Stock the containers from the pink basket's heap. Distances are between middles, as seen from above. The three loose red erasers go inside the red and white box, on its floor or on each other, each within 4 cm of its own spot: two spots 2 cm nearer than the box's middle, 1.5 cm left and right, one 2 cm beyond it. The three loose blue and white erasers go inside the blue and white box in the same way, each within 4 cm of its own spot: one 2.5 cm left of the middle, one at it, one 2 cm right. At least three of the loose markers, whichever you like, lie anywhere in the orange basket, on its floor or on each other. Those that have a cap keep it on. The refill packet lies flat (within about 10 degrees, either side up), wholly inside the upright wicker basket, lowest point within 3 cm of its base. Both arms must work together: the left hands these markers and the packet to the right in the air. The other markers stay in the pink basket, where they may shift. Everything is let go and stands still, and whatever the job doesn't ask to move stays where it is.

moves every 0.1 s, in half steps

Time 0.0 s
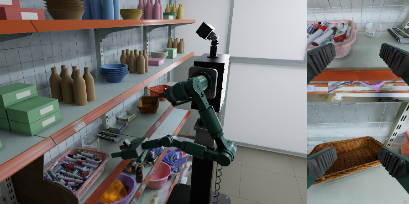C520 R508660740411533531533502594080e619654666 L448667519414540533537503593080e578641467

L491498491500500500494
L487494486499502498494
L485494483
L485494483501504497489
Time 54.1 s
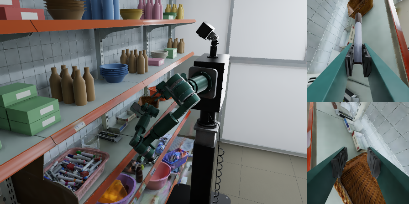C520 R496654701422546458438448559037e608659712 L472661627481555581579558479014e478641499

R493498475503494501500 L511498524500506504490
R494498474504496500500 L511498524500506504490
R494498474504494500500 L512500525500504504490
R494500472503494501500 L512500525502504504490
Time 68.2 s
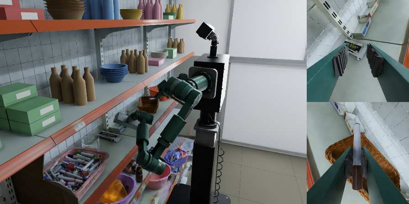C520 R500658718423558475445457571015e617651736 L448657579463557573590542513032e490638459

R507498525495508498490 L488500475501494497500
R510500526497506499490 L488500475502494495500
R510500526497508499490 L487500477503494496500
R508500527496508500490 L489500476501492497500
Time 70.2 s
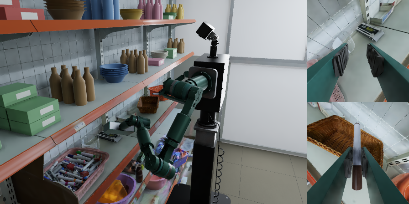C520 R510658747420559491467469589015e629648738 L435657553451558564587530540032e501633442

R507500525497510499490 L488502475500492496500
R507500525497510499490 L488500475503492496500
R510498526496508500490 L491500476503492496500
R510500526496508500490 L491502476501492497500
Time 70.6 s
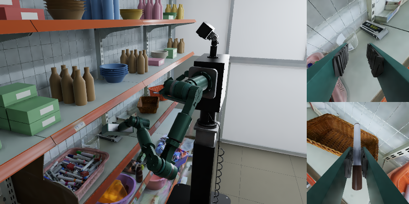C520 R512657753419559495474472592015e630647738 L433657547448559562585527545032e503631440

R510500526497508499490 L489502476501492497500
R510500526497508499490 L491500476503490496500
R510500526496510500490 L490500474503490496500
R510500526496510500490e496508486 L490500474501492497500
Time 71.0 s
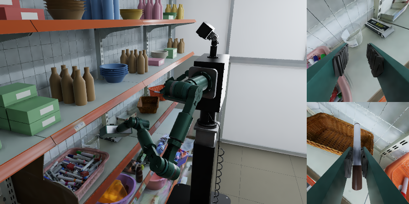C520 R514657758419559499480475595015e631647738 L430657542445559559582525551032e505631437

R510500526498508501490e494508487 L491500476501492497500
R510500526498508501490 L489502476501490497500
R510498526496510500490 L488502475503490496500
R510500526496510500490 L490500474503492496500e505488487
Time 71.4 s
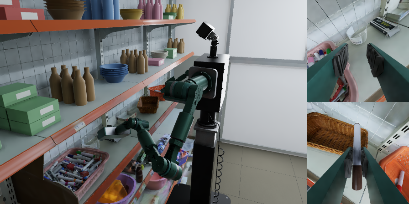C520 R516657764419559503486477596015e631648736 L428657536443560556579522557032e507630436

R510500526497508499490 L491500476500490496500e503488488
R510500526497508499490e489508490 L491500476501490497500
R510500526496510500490e486512484 L490500474501490497500
R509498524496510502490 L490502474503490496500
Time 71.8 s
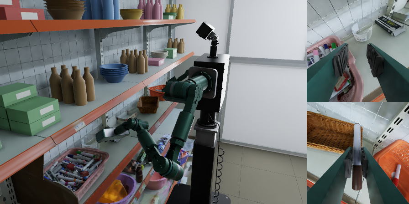C520 R518657770420559507493479598015e630649734 L426657531440560552575520563032e509628434

R510498526498508501490 L491500476503490496500
R510500526496508500490 L493502475501490497500
R510500526496510500490e484508490 L490500474501490497500
R510500526496510500490e480512485 L490500474503490496500
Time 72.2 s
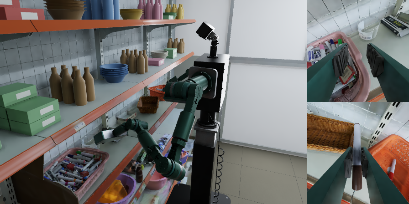C520 R520657775420559510500482598015e628649733 L424656525437561549570517569032e511629433

R509500524496508502490 L491500476503490496500
R510500526498508501490 L491502476503490496500
R510500526497510499490 L490502474501490497500
R510498526496510500490e480508490 L492500473501490497500
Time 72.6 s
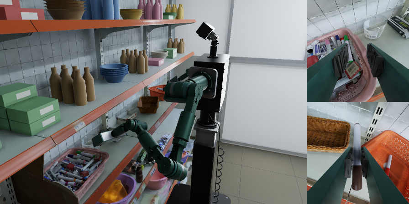C520 R523657781421560515506484599015e627650733 L422656520435561545566515574032e513628432

R512498525496510502490e476510487 L493500475504490498500e507492490
R509500524496510502490 L491502476504490498500
R509500524496508500490 L490500474501490497500
R510498526496508500490 L490500474501488497500
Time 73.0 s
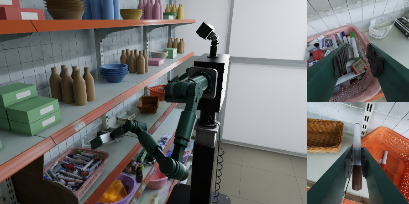C520 R525657787422560518513487598015e624651732 L420656515433562541560512579032e515628431

R510498526498510501490e476508491 L491500476503490496500
R510500526498510501490e469510486 L493500475503490496505
R509500524496510502490 L492500473502488499505
R510498526496510502490 L490500474502488499500
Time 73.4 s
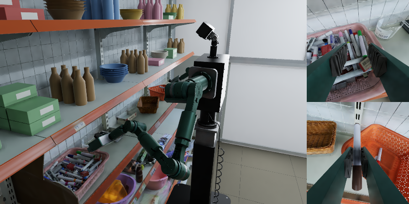C520 R527657792423560523520489597015e619652731 L417656509431562537553510584037e516628431

R510500526496508500490 L491502476503490496500e504494494
R509500524496508500490e471504496 L493500475503490496500e503492492
R510498526496510502490e464506490 L492500473502490499500
R509498524496510502490 L491502476504488498500
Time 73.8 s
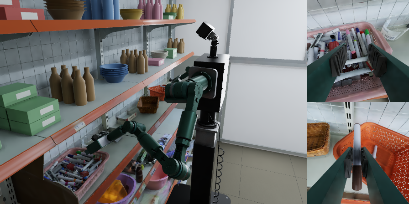C520 R529657798424560526527492596015e615653731 L416656503429562532546507588037e517628430

R510500526498510501490 L493500475503488496500
R510500526496510502490 L492500473501490497500
R509498524496508502490e471502498 L491500476504490498500
R507498514e466504494 L496500486502494499500
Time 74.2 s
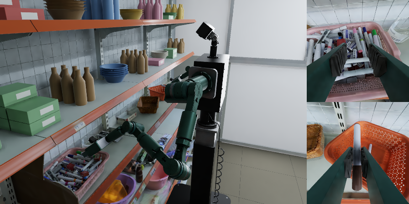C520 R531657803426560530533494594015e612653731 L414656498428563528540505592037e518628431

R503500512498506501490 L496502486502494499500
R506500517498508501490 L493500481502492499500
R508500518498506501490 L494500483501492497500e497492495
R508500516498506501490 L495500485501492497500e497490493
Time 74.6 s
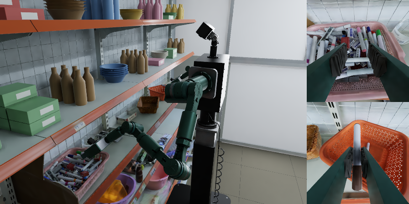C520 R533657806427560532537496593015e609653731 L413656495427563525535503594037e518628431

R505498515498506501490e478500499 L495500485502494499500
R504500514498504501490e475500498 L496502486502494499500
R503500512498504501490 L496500486
R505500511498504501490 L497500488502496499500
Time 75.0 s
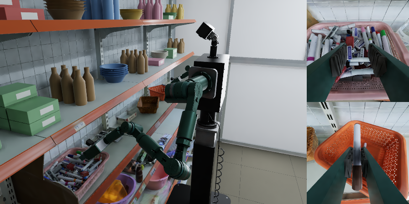C520 R534657809428560534541497591015e606652731 L412656492426564523531502595037e518628430

R504500509498504501490 L498500490
R503500507 L497500495500496500500
R503500505 L497500495
R503498507498504501490 L497500493502496499500
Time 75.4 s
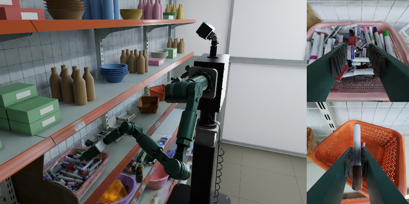C520 R534657811428560535543498590015e605652731 L411657490426564521529502596037e519628430

R504498509e484500499 L498500492
R503500507e487500500 L498500492500496500500
R502500508498504501490 L497500493
R503500507 L497500493502498499500e497490493
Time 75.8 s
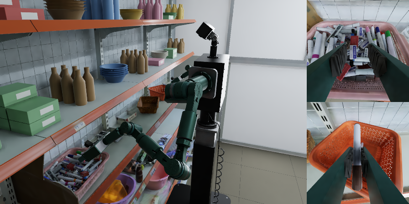C520 R535657813429560536545499589015e603652732 L411657489426564520526501596037e519628430

R503500507 L498500492502496499500e498490492
R503500507500502500490 L498500492
R503500507500504500490 L497500493500498500500
R503500507 L497502493502496499500
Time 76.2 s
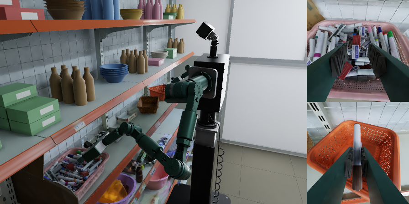C520 R536657814430561537546499589015e603652732 L410657487426564518524500597037e519627430

R503500505498502501490 L497500495
hold
hold
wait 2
R493508503 L496512500
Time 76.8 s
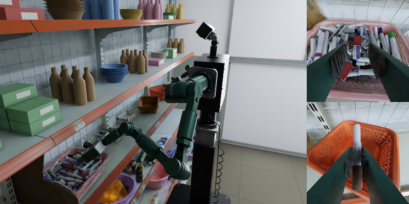C520 R536657815430560537547500588015e603652732 L410657486426564518523500597037e519627430

R486514507500502500490 L494522501
R483514506500504500490 L494522501
R482516504499504503490 L492520502
R483520506 L494520501
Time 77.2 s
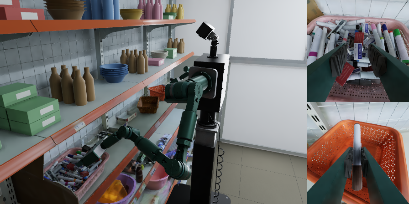C520 R532660816430560539549501587015e600652730 L408662486426565517523500597037e519629431

R481520507498502501490 L494520501
R481518507 L494520501
R485514505500502500490 L496516500
R484514503497504499490 L496510502
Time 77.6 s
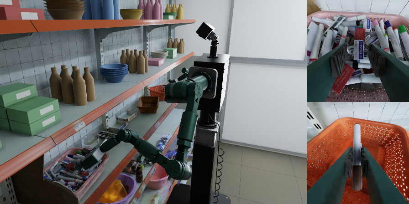C520 R529664818431560540551502586015e598652730 L407666486426565517523500597037e520631433

R482518504 L498508501
R480518505497502499490e498500501 L498508501
R482520504496504497490e499498503 L498510501
R486514504 L498508501
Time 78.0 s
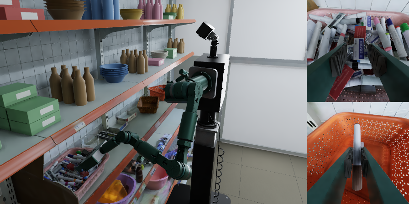C520 R525668818432562540553503585015e596652730 L407668486426565517523500597037e520632433

R484514503498502496490 L498502501498500501464
R481518502496502495490 L500500500498500501464
R480518500496502495490 L500500500500500500473
R481518502496502495490 L500500500500500500480
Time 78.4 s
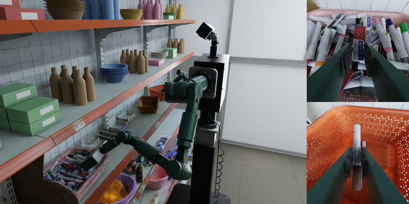C520 R521672819435566539554504584015e593651730 L407668486425564517523500597021e520632434

R486514502496502495490 L500500500500500500480
R487512501497502495490 L500500500500500500480
R487514501497502493490
R487514501495502494490e498494514
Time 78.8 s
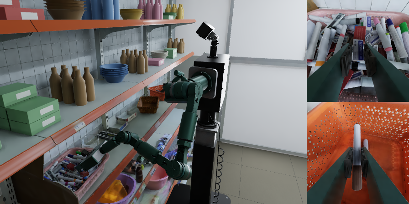C520 R518675819439570538556504583015e589650731 L407668486425564517523500597021e520632434

R489512501e502494514
R492512502498500496490
R492512502496500495490
R494506501 Le495492494
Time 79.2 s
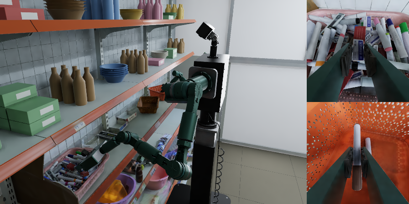C520 R516678819441572536556505583015e589648733 L407668486425564517523500597021e520632434

R496504502499502498490 Le495492494
R498508501498502496490
R498510501e507498510
R498510501498500496490e509498509
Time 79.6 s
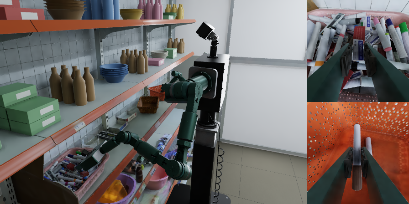C520 R515680819443574536557504582015e588648734 L407668486425564517523500597021e520632433

R500508500
R498506501499500498490
R498508501496502497490
R498508501
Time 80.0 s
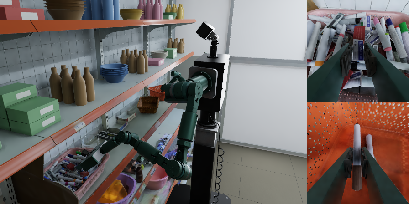C520 R515682819444575535558505582015e588647735 L407668486425564517523500597021e520632433

R498506501
R499506503499500498490
R501506502
R501506502499500498490e509498509
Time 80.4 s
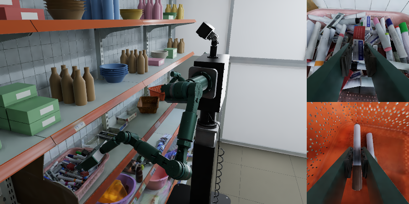C520 R515683820445576534558505581015e588647736 L407668487425564517523500597021e520631433

R501508502e509498509
R501508502499500498490
R500504500499500498514
R500500500499500498514
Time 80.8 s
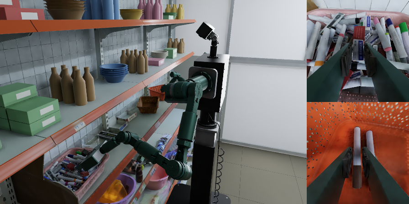C520 R515684820446577534558504581023e588647737 L407668487425564517523500597021e520631433

R500500500500500500509
hold
hold
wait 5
R503490496501500502500 L498488501
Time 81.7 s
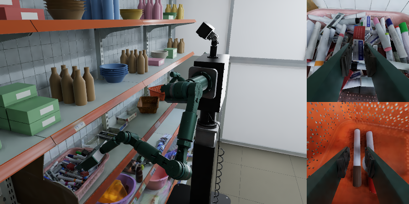C520 R515684820446577534558504581028e589647737 L407667487425564517523500597021e520631433

R503480492504498505500 L499476503
R503480492504498505500 L499474503
R510482493503498505500 L499476503
R515478495505498506500 L501476506
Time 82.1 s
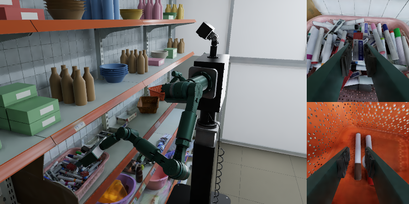C520 R517679819443574536557504582028e591648735 L407662487425564517523500597021e517629432

R515478495506498508500 L501476506
R514480493506498508500 L501476506
R511488495 L500484504
R514490496502498504500e500506487 L501490511
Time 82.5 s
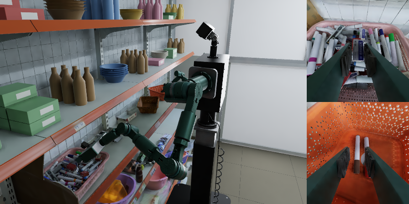C520 R520675818439570538555504583028e595650733 L407658489425564518523500597021e515628431

R518482496505498506500e503508483 L504492518500502500490
R518482496505498506500 L505492520
R520484495505496506500 L504492518
R516486497504498505500 L502492514500502500490
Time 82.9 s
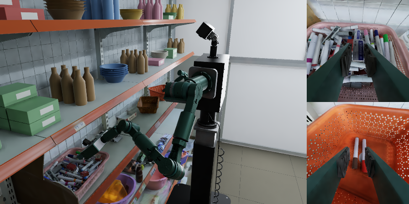C520 R524671817435565539553503584028e598652730 L408656493426564519524500597021e513629433

R514486496502498504500 L504498518e491496500
R515482495502498504500 L507502523500502500490
R517482494504498503500e501504488 L507502525
R517482494504496505500e501504488 L506502526500502500490
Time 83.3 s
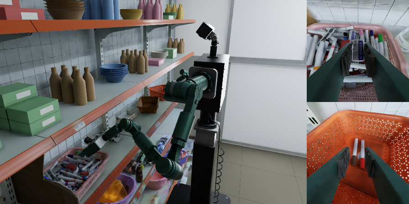C520 R527668816432562539552502586028e600653729 L409656498426564520526500597021e511629434

R515486495 L505502524
R515486495503498501500 L506500522500504500490
R515482495504498503500 L507502523
R515482495504498503500 L506502526
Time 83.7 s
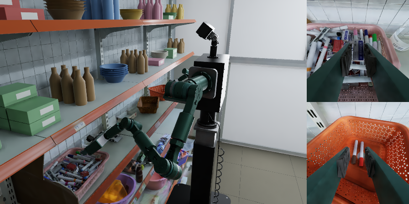C520 R530664815430560539550502586028e603653728 L410657503426564521528500596021e509631436

R517482494 L506502528500502500490
R515484495503498501500 L507502523
R512486497 L507502523501502502490
R509488496501498502500e493500499 L506502526
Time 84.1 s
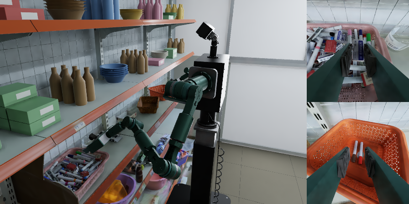C520 R533661814429559539549500587028e605653728 L411657509426564522529500596021e508634440

R509490496e492500497 L506502526500502500490
R507490497501498502500 L506502526500504500490
R507490497 L507500523
R505496497 L507502523
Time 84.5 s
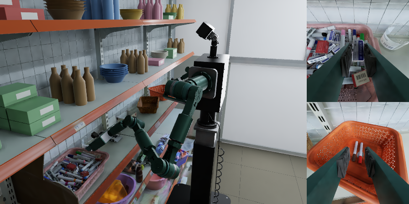C520 R535659813428558539548501588028e604653728 L413658514427564524531500595021e506636443

L506502526500502500490
L506502526
L507502525500502500490
L507502523
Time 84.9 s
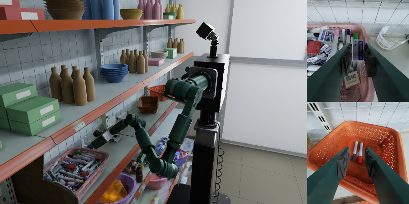C520 R535659813428558539548500588028e605653728 L414658520427564525533500595021e504639447

L505502524500502500490
Re488500499 L506502526500504500490
Re488500499 L507502525
L507502525498502501490
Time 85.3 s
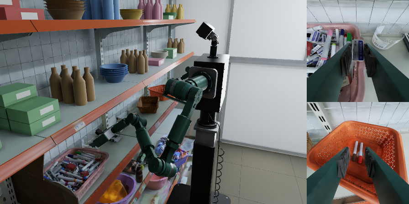C520 R535658813428558539548501588028e604653728 L416659526427564527534500594021e503641451

L507502523
L505502524501502502490
L506502526
L508500527500502500490
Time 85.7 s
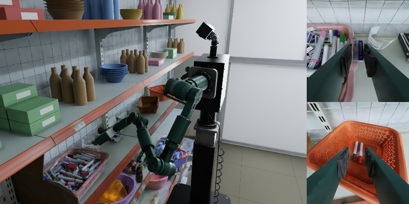C520 R535658813428558539548501588028e604653728 L417659531427563528536500593021e502643455

L508502527
L505502524500502500490
L505502524
L507502523500502500490
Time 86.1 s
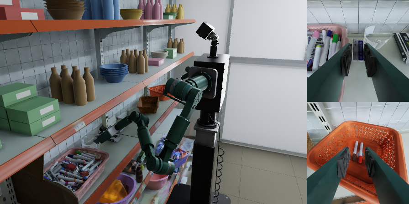C520 R535658813428558539548501588028e604653728 L418660537428563529537500593021e501645459

L507502525500504500490
L506502526e506516526
L505502524e506516528
L507502525501502502490
